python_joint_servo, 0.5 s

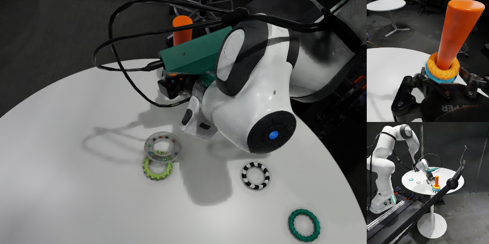R joints 6 35 -12 -121 -57 123 -30, 468 -224 69, -25 -77 -58, -95 30 1, 88. Camera 729 62 573, -30 -32 -90, -75 66 1
arm.servo_j([0.111, 0.610, -0.216, -2.108, -0.992, 2.149, -0.530])
arm.gripper.move(0.088)

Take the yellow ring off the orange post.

arm.servo_j([0.091, 0.602, -0.231, -2.135, -1.010, 2.184, -0.515])
